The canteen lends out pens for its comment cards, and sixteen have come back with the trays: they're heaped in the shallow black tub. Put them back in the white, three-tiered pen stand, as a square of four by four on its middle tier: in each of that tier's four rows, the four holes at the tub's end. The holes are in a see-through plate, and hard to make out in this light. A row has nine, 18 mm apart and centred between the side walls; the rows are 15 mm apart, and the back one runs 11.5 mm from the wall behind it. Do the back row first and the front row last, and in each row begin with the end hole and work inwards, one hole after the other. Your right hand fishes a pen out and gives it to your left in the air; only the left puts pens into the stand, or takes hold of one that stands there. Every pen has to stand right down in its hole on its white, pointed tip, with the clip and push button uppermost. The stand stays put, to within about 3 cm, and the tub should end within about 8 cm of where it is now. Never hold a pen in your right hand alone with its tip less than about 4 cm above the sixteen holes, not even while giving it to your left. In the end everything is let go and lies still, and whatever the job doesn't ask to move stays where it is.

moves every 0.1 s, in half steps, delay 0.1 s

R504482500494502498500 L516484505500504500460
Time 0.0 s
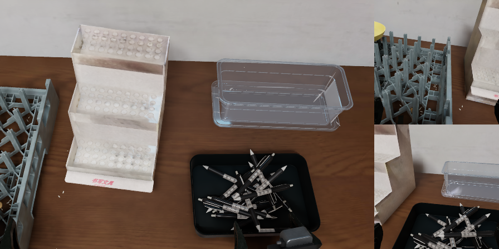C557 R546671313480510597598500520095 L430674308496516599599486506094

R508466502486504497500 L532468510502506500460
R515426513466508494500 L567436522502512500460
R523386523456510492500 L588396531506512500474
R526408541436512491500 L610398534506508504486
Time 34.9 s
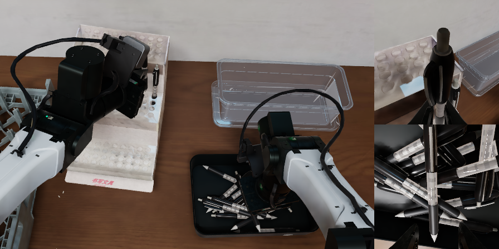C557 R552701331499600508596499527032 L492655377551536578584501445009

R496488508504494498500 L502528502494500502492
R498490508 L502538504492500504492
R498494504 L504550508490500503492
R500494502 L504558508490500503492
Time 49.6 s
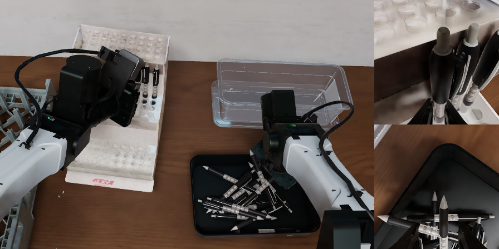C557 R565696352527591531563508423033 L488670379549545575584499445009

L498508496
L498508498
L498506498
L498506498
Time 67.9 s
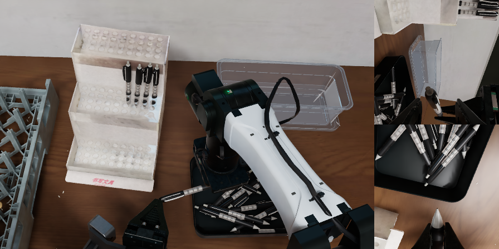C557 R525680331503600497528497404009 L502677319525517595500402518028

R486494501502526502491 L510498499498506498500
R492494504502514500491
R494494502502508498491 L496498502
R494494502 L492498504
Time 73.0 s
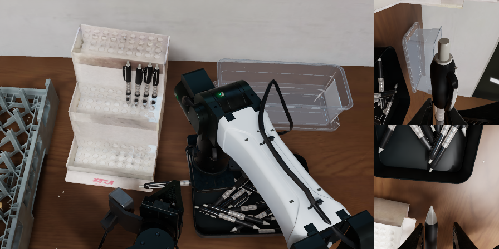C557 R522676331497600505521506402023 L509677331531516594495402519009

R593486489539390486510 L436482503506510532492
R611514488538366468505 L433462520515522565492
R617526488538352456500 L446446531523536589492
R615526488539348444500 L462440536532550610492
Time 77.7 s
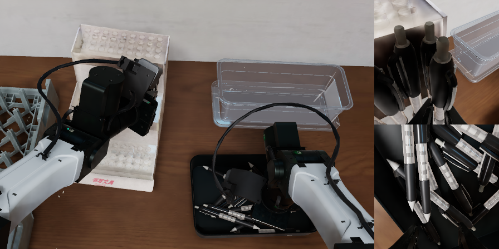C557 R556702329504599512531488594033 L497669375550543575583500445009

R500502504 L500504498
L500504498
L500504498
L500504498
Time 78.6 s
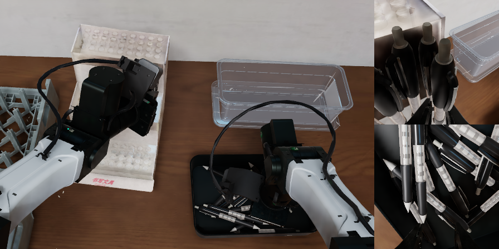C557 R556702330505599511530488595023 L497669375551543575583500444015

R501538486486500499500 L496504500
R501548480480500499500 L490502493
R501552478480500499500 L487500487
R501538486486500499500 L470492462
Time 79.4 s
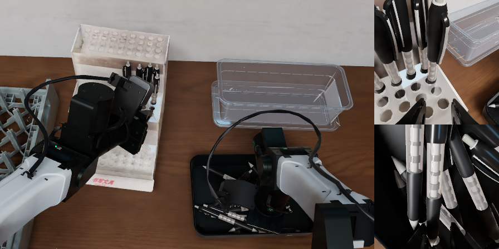C557 R556712326506600497530501596019 L491669361551546573584495445027

L463470372476448425500
L485506367461434402500
L499528364452428385500
L507536376451424373500
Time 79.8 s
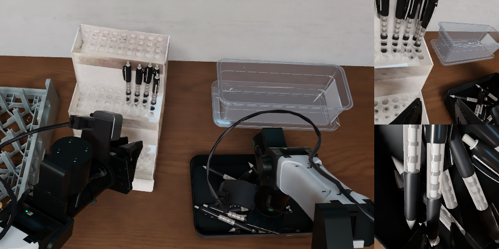C557 R556712326506600497530501596019 L491666340551536578584460464028

L506536392453420365500
R500502498500500500481 L520544423453422365500
R500502498500500500481 L531550448455424367500
R500502498500500500490 L523552475464434392500
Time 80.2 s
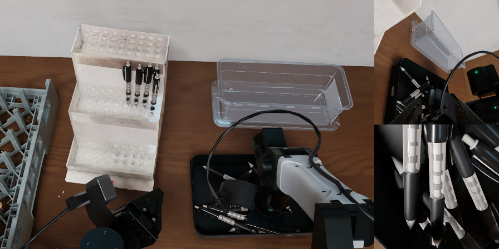C557 R556712326506600497530501596010 L504671319546520586536407502028

R500502496500500500491 L505552488470444418500
R500490500502500500491 L482522503483456449500
R500480504506500500491 L477498509494468470500
R497450510514500501491 L481482511501478482500
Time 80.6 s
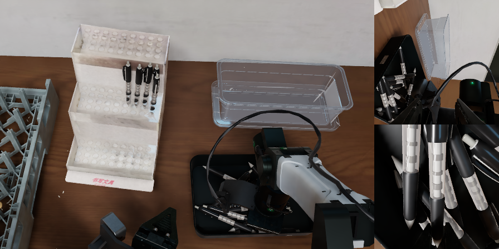C557 R556712326506600497530501596010 L506679317535520592505402520028

R495416516520500501491 L487482509503486490500
R475382519522492503491 L492484508502490494500
R454364528520484503491 L494484506504492496500
R416372530514470505491 L496486504504494498500
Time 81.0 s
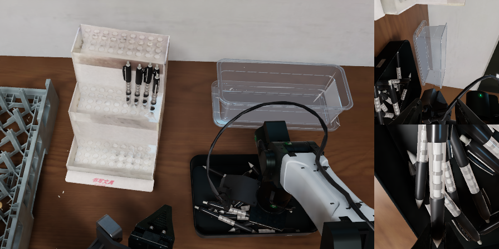C557 R554702326506600499527499596010 L505679318532519593501402520028

R390386528506460506491 L496490502
R372406527502454508491 L498494502
R366428527495452510491 L500494500
R389460516491462510491 L502496500
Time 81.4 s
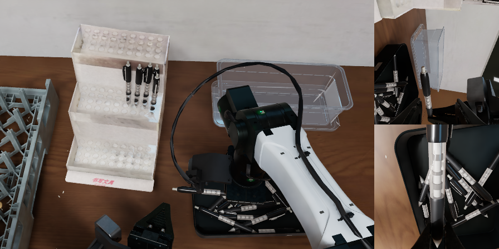C557 R536683330505600502504498600010 L505678318529518594500402519028

R413474511493472510491
R452484505496486508491
R474490505500494508491
R488494501500498506491
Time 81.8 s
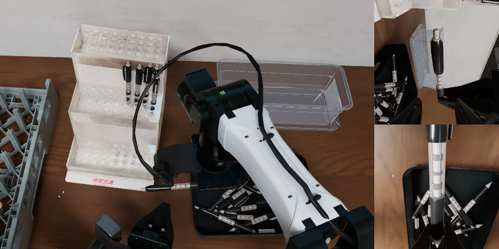C557 R524679332503600499488501599010 L505677318529518594500402519028

R492496500
R492496500
R492496500
R492496500
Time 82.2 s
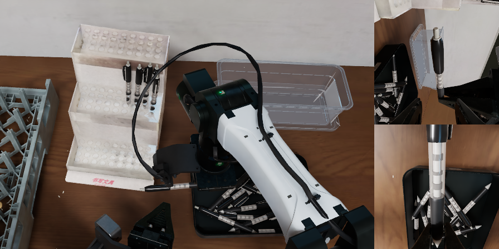C557 R524679332503600499488501599010 L505677318529518594500402519028

R494496500
R496496502
hold
hold
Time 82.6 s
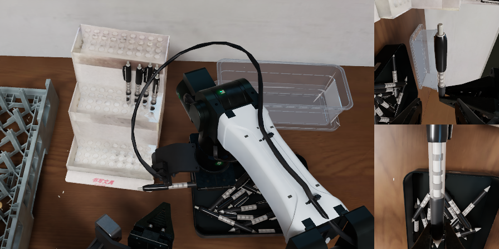C557 R523679332501600499488501599010 L505677318529518594500402519028

hold
hold
L510500531500500496500
L519502561500500492500
L515510553
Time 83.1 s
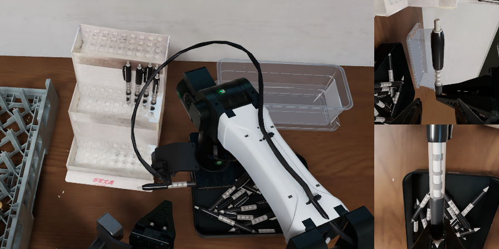C557 R522679332501600499488501599010 L506675320530515594497402517028

L504522528
L500520508496504504500
L498516506
L496516506
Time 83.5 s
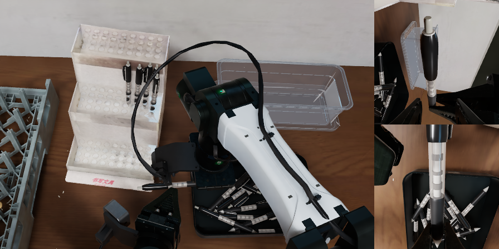C557 R523679332501600499488501599010 L508676325531515594495402517028

L496516506
L496516506
L496512504
L501508512
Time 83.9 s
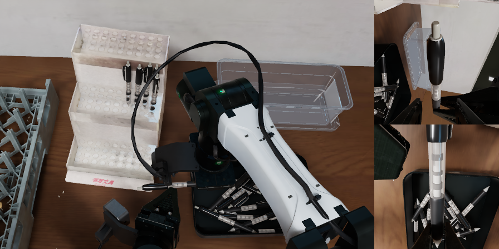C557 R523679332501600499488501599010 L508677325531516594496402518028

L505506522
L508504528
L511500527
L509498517
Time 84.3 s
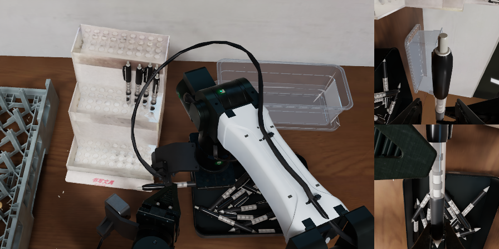C557 R523679332501600499488501599010 L508679329530517594497402519028

L508498506
L504498502
hold
L502498500502500500472
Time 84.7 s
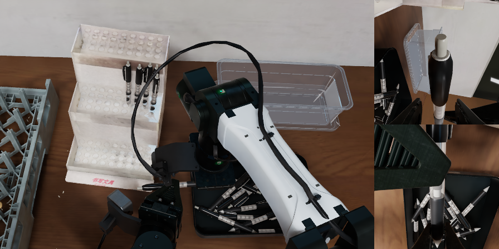C557 R523679332501600499488501599010 L509679330531517594497402519028

L502498502502500500472
L502498500502500500492
L502498500500500500492
L500498500500500500492
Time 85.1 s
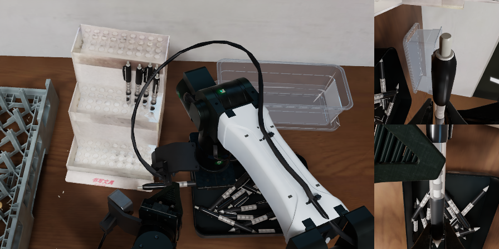C557 R523679332501600500488501599010 L509679330531517594497402519009

hold
hold
R500502498498500500515
R500502498498500500515
R500502498500500500511
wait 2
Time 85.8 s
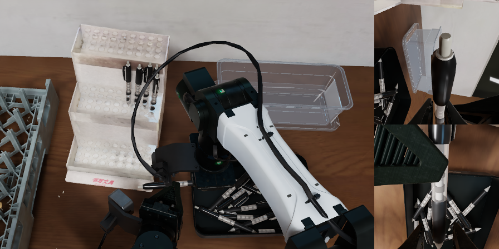C557 R523679332501600499488501599023 L509678330531516594497402518009

hold
R500486498504500502500
R502474496508500504500
R512458495516514509500 L488500497
R523442491525528513500 L478500493
R547452486529562518510 L454488498503504516492
R567472486529592520510 L432476502508510532492
R585502485521618525505 L427452520519520563492
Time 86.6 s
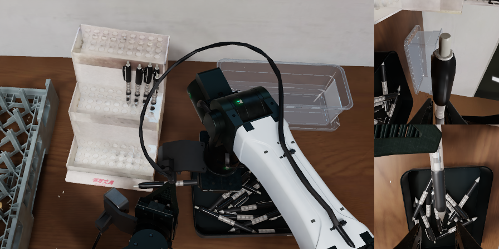C557 R526673331496599512503489599030 L505678331531518594500402518009

R591520485516632529500 L436442533525532589492
R595524483516638533500 L452436537532546612492
R593524483516640539500 L468426540540556620492
R591520483516636541500 L480408545548566621492
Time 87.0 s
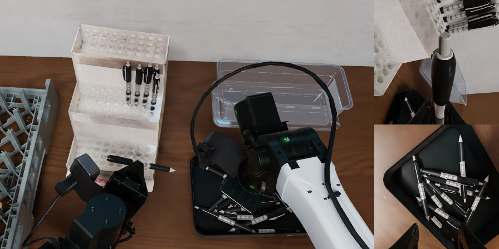C557 R539677330494596527563483576032 L490671338531527591545411511009

R587522483516632543500 L482404543553570623492
R565516485514606537500 L484406545558574621492
R547512486510582531500 L486408545560576619492
R526504491507550520500 L493414558555568599492
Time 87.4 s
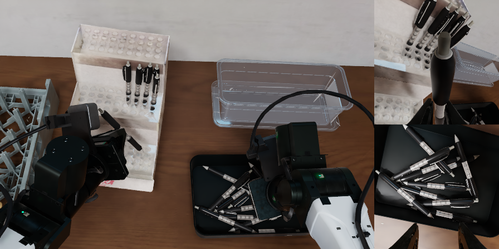C557 R552681328497592538598495520032 L482658349541535584588461473009

R516500493505530512500 L502426572550558583492
R510496495506516508500 L526466581533542554492
R508494496506510504500 L540496582520528533492
R508494496504508502500 L554522571509518519492
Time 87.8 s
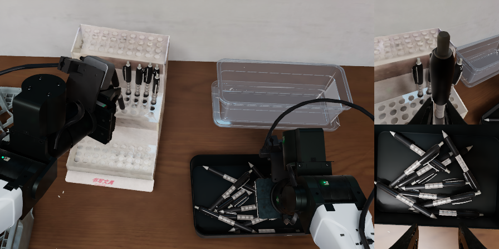C557 R553682328497592539599499510032 L483648363549533580586498448009

R508496496504506502500 L559530563503510510492
R508496496504506502500 L550524545502506504492
R504498498 L544514532
L527502519
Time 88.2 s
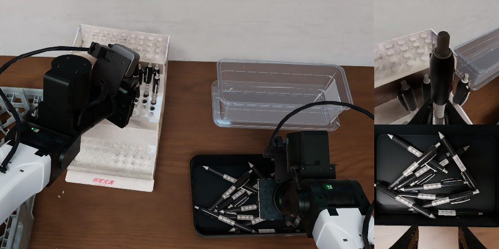C557 R554681327497591541600500507032 L490654371552536578583501445009

L515494513
L512496507
L510496507
L510498505
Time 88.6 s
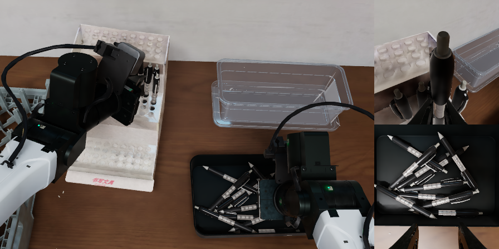C557 R554681327497591541600500507032 L490654372552536578583501444009

L512498505
L508500504
L504502504
hold
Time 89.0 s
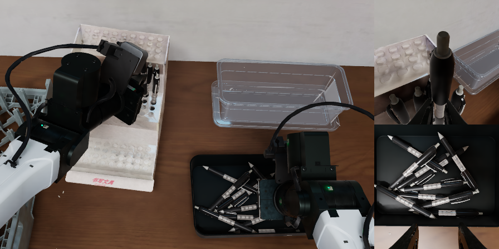C557 R554681327497591541600500507032 L492653373552535578583501444009

hold
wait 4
R503512518496488496500 L500506500
R504524538492478492500 L500514502498500500492
R510552579483452485500 L500530504494498502492
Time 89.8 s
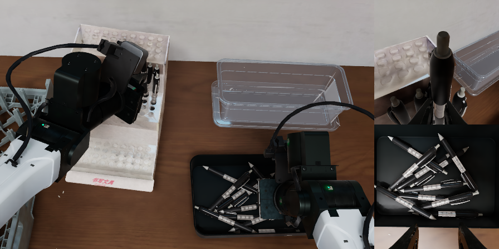C557 R555684328497592539600499510033 L492653373552534579583502445009

R512564617479432479500 L500546506490498503492
R513574637481418479500 L502560508488498505492
R509580635483410481500 L502566506486500505492
R506568604489422487500 L502566506486500505492
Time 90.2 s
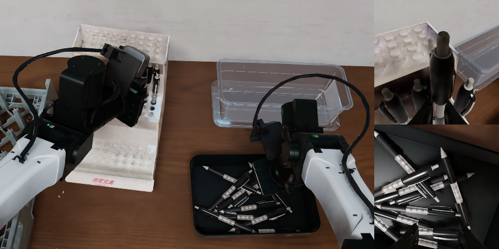C557 R557697348495597524591495542033 L492661375550539577584501445009

R504554574490438491500 L502562504488500505492
R502528540496460496500 L502548502490500503492
R499510526500476498500 L500532500492500502492
R499504514500486500500 L500514498
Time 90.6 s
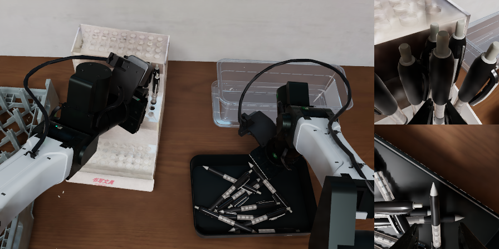C557 R558704355493598519579494561033 L492669376550544575584499445009

R499502514500490500500 L500508498
R499504512500494500500 L498508498
R499504512 L498508498
R500506508 L498508498
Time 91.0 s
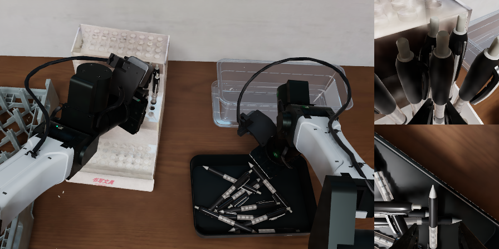C557 R558703357492598520576493564033 L492669376550544575584499445009

R500506504 L498508498
L498506498
L498506498
L498504498
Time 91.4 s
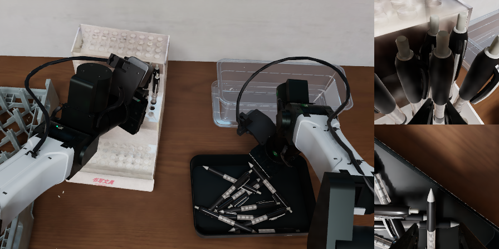C557 R558704357492598519576494565033 L492670376549545574584499445009

hold
hold
R500504498498500500480 L498502500500500500514
R500506498496500500480 L500502500500500500506
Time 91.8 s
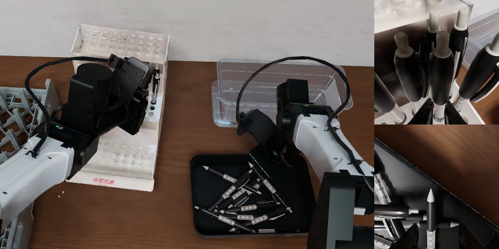C557 R558704357492598519576494565023 L492670375549545574584499445011

R500522494494500502490
R500534492490500501500
R501546488488500501500 L494500494
R499552486486500501500 L491498487
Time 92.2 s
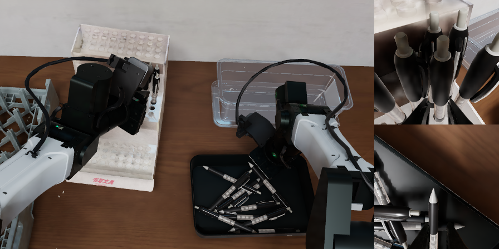C557 R558709356491599514576498565013 L492670375549545574584499445015

R499540490490500499500 L474490461
R500528492492500500500 L461480436
R500512496 L449456401499494490513
R500504500 L440434385499486478513
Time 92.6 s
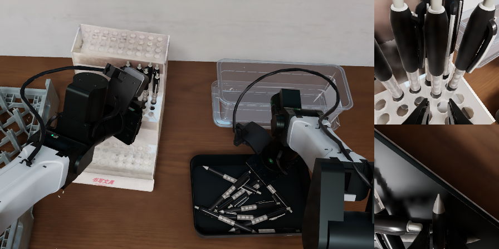C557 R558714354491599508576501565013 L489672369549548573584498446018

L453446367487468447507
L465472362474450423500
L480508357461438398500
L492526353454432381500
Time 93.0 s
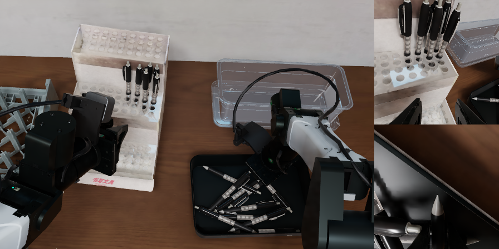C557 R558714354491599508576501565013 L483664348548539579588475459028

L494534359453430369500
L491534369453426361500
R500500498500500500486 L505540398455430361500
R500500498500500500486 L518548423457430362500
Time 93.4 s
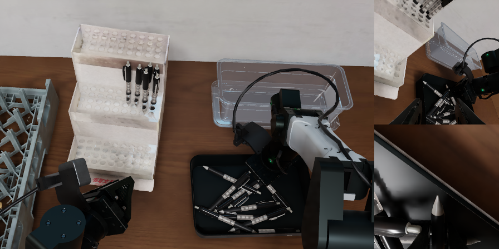C557 R558714354491599508576501565009 L489667321545524586554416496028

R500502498500500500491 L516550457464440388500
R500500498500500500491 L503556478469450414500
R500492500502500500491 L482536495481462447500
R500482504506500500491 L474524497490474471500
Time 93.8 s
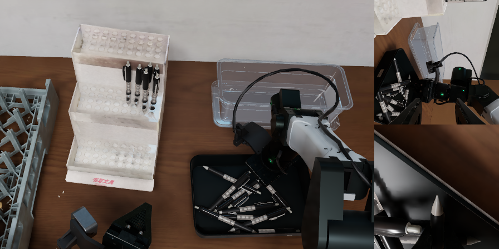C557 R558714354491599508576501565009 L496672315537518591510402515028

R502452504510500499491 L474512499495484488500
R502422506514500499491 L480512495496490496500
R494392498514516501491 L486512493
R488368495516534503491 L488512493
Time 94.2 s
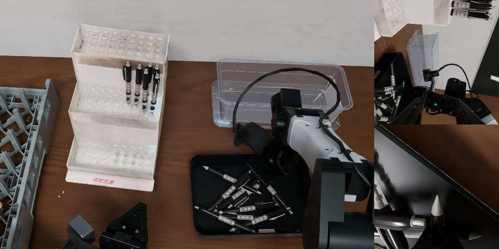C557 R558712353491599507576502565009 L495673316531517594499402518028

R469372482510572505491 L490512493
R450390467502602508491 L492508496
R430412452496626508491 L496502498
R427424446492644508491
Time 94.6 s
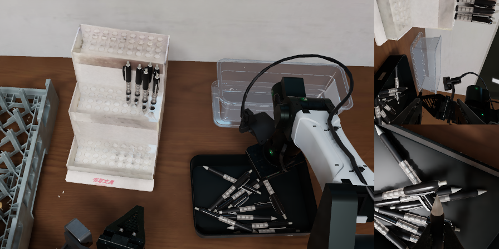C557 R551696346491599507595506530009 L493675315529518594500402519028

R427430442490654505491
R429436442488662503491 L500496498
R422440454492664500491
R416440469494666496491
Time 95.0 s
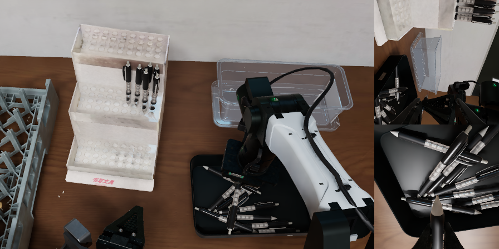C557 R537689335494600498591505460009 L493674315529518594499402519028

R411436481500664492491 L524504507
R411442485501662490491 L547510513
R428460490501638490491 L569512522
R448480495501612490491 L579502526
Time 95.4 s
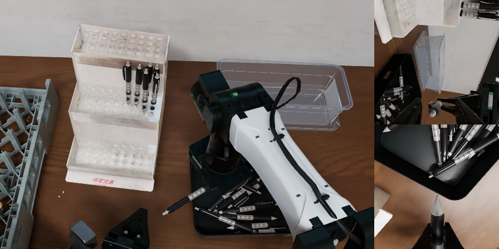C557 R522680331497600497543499410009 L498678315530520593503402520028

R478494501500574492491 L555492521504500494500
R496496504502544492491 L529490514502498494500
R504496504504524494491 L513488511502498494500
R504496504504512494491 L513486511502498494500
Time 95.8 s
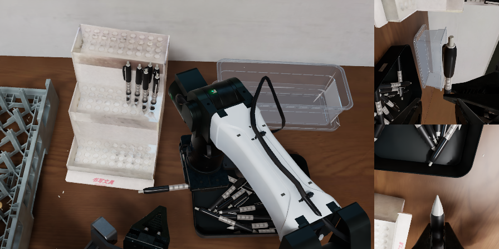C557 R518679331497600496517497402009 L503678317530519593502402520028

R504496504504508494491 L514488509
R504496504504504494491 L516488509
R502496504504502494491 L512492507
R502496502 L506496504
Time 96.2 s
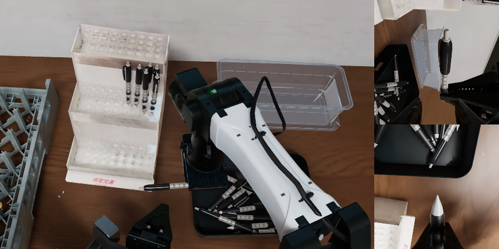C557 R519679331499600497512497401009 L504677318530518594500402519028

L502498502
hold
hold
hold
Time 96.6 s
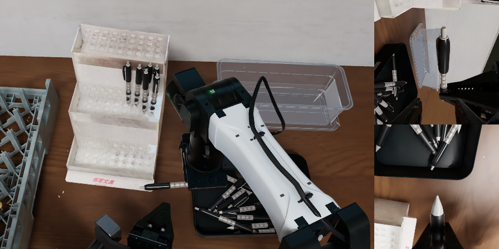C557 R519679331501600498512498401009 L505677318530518594499402519028

hold
L514500531500502496500
L527500562500502492500
L523502553500504494500
L513504525498506498500
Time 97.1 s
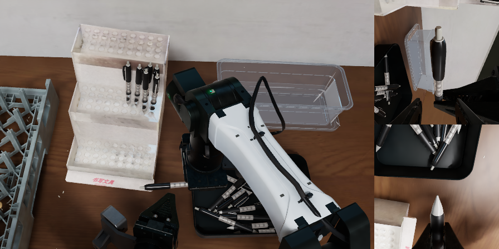C557 R519679331501600498512498401009 L507677325529516595495402518028

L506504502498508500500
L504502502
hold
hold
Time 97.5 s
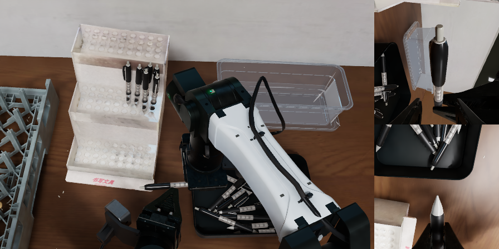C557 R519679331501600498512498401009 L508677325531516594496402518028

hold
hold
L503502510
L507504522
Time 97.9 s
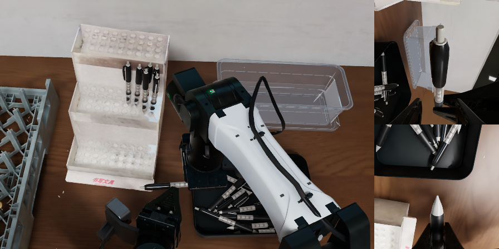C557 R519679331501600498512498401009 L508677326532516593495402519028

L508504528
L511506527
L509504515
L508504506
